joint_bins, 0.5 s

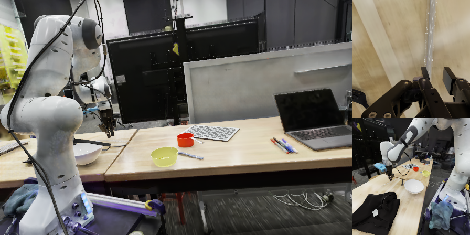R joints 0 26 25 -117 -17 140 128, 545 238 36, 0 0 -100, 100 -5 0, 28. Camera -394 -567 395, 90 35 -25, 33 -93 -12

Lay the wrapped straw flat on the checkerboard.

131 133 125 127 125 134 130 81
